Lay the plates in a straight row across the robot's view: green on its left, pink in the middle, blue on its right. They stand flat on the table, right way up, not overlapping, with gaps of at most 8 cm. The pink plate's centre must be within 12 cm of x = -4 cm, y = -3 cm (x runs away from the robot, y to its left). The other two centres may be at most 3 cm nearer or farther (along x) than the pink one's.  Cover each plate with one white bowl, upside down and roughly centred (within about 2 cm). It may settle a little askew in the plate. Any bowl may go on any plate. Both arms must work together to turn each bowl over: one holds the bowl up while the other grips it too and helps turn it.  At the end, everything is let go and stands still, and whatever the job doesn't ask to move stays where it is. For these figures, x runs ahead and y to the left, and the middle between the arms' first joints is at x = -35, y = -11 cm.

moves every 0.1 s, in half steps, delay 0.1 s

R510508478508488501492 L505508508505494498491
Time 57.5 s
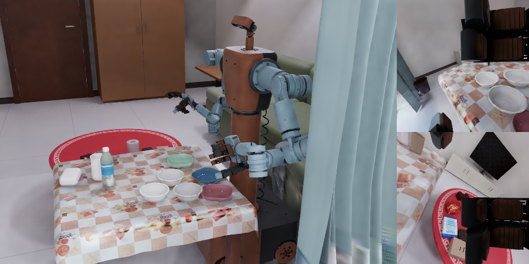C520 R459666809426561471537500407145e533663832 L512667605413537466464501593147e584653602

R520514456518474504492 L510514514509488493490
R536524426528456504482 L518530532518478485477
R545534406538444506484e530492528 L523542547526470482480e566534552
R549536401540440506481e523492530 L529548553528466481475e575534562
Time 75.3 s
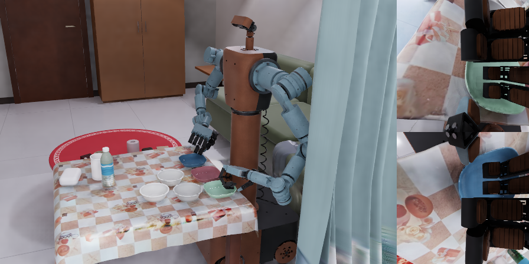C520 R498708746465593509551511585033e502651858 L537711645483597483414494550023e615663638

R486424474510484559535 L455444488492504504512
R483434466515482563527 L428466480490504503512
R480438461516480561537 L415480475490504503514
R478440460519478558527 L411490476490504503510
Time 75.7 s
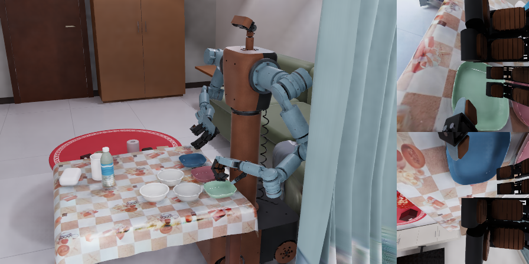C520 R494694740428569510532520592073e510654858 L526703642481596479415495552036e610664634

R475442457522474555538 L413496476491504501514
R474444456521472553528 L413498476491504501510
R469440457521468553525 L415498477492504504506
R469440457522464551514 L418496478492504504500
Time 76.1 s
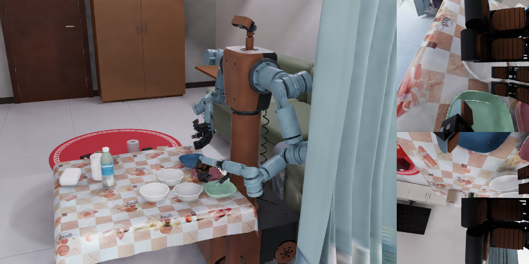C520 R488682731404527498500509600125e514659847 L506702637479594473417498556051e592664627

R469442457521462546506 L438496484494502500500
R470446459520460544500 L454498487496502500500
R477460470512470532500 L475500493
R483474483508482520500 L488498498
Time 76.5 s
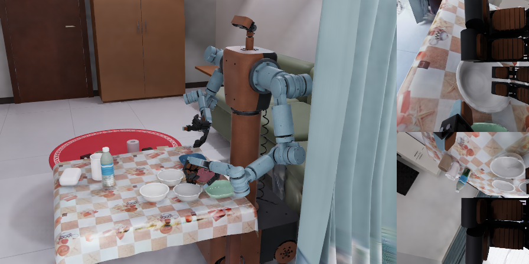C520 R482670722404498473474493596130e497657838 L496702634478593469418499557051e582662624

R494490493505492508500
R497496497
hold
hold
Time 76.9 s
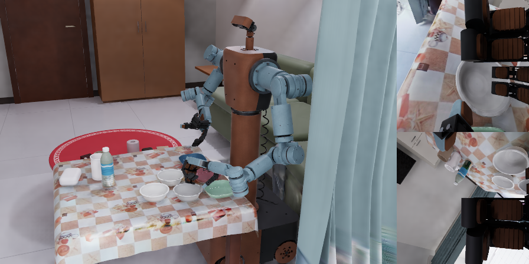C520 R481669721405495470471489595130e492654836 L496702634478593470418500557051e581662623

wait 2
L500528496
L500558494
L501562496
L500556500
L500540500
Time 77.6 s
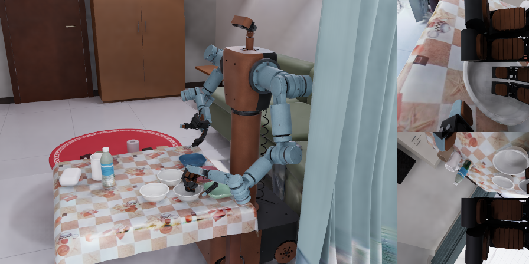C520 R481669721405495470471489595130e492654836 L495713632478592469418500557051e579661623

L502526501
L497512503500500500460
L493502506500500500460
L495498502500500500489
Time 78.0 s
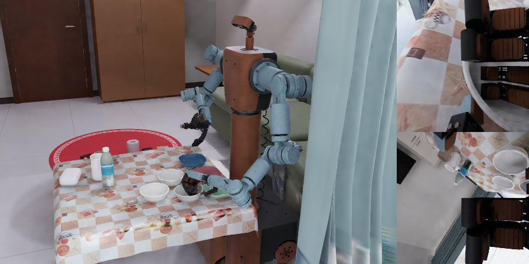C520 R481669722405495470471489595130e492654836 L495718633478593469418500557008e577661623

L497500501500500500492
hold
hold
hold
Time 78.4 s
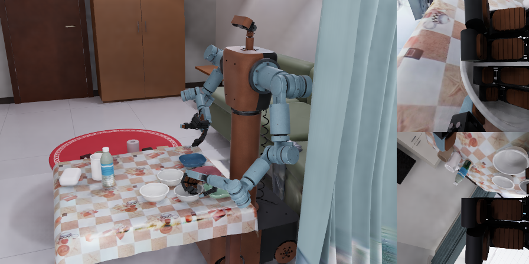C520 R481669722405495470471489595130e492654836 L495718633478593469418500557004e577661623

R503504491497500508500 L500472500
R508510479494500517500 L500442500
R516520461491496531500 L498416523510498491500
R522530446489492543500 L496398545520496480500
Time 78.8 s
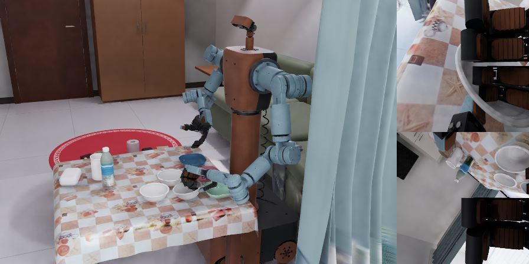C520 R482670718406485470471489595130e494655834 L495710635482594471418501557002e578662624

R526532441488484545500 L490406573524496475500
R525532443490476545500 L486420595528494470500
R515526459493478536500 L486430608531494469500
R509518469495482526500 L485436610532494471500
